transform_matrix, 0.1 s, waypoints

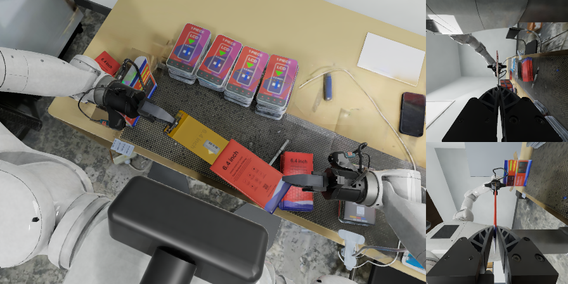R 208 -151 256, -28 96 0, 0 0 -100, 6. L 239 160 254, -4 -100 0, 0 0 -100, 2. Camera 91 -11 871, 22 9 -97, 39 -92 0
right matrix: 0.960 -0.001 -0.279 0.208 0.279 -0.005 0.960 -0.151 -0.003 -1.000 -0.004 0.256; gripper: 0.006
left matrix: -0.999 -0.003 -0.039 0.239 0.039 0.003 -0.999 0.160 0.003 -1.000 -0.003 0.254; gripper: 0.002

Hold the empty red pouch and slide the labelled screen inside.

right matrix: 0.960 0.000 -0.280 0.208 0.280 -0.005 0.960 -0.151 -0.001 -1.000 -0.004 0.255; gripper: 0.000
left matrix: -0.999 -0.002 -0.050 0.237 0.050 0.006 -0.999 0.152 0.002 -1.000 -0.006 0.253; gripper: 0.000
